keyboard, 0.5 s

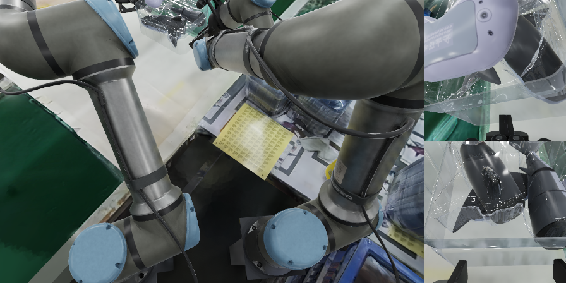R -26 622 699, -53 77 36, 57 0 82, 88. L -210 612 823, 75 66 -4, -48 51 -71, 0. Camera 776, 3 90 44, 100 -3 0

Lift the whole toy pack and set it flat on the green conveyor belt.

R> d21 f2 w21 q2 L> d17 f2 w14 q2
